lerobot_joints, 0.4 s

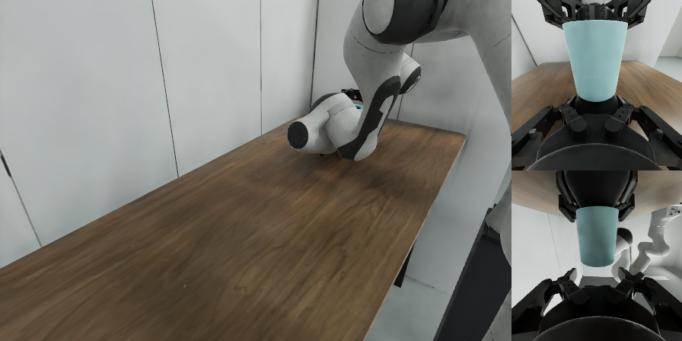R joints -30 36 -9 -110 68 61 -16, 483 -318 166, 6 99 14, -100 6 -1, 85. L joints -32 43 -8 -101 -103 130 99, 482 -315 23, -7 -93 -35, -100 7 0, 79. Camera 129 636 447, 54 -69 -48, -79 -61 -1
{"right_j1.pos": -30.1, "right_j2.pos": 36.0, "right_j3.pos": -8.8, "right_j4.pos": -109.9, "right_j5.pos": 67.6, "right_j6.pos": 60.9, "right_j7.pos": -16.0, "right_grip.pos": 100, "left_j1.pos": -31.6, "left_j2.pos": 43.1, "left_j3.pos": -7.7, "left_j4.pos": -101.4, "left_j5.pos": -102.7, "left_j6.pos": 129.8, "left_j7.pos": 99.2, "left_grip.pos": 93}

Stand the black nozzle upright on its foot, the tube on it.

{"right_j1.pos": -30.2, "right_j2.pos": 33.9, "right_j3.pos": -8.9, "right_j4.pos": -110.9, "right_j5.pos": 68.0, "right_j6.pos": 60.4, "right_j7.pos": -14.5, "right_grip.pos": 100, "left_j1.pos": -31.6, "left_j2.pos": 43.4, "left_j3.pos": -7.7, "left_j4.pos": -101.2, "left_j5.pos": -102.8, "left_j6.pos": 129.7, "left_j7.pos": 99.5, "left_grip.pos": 45}
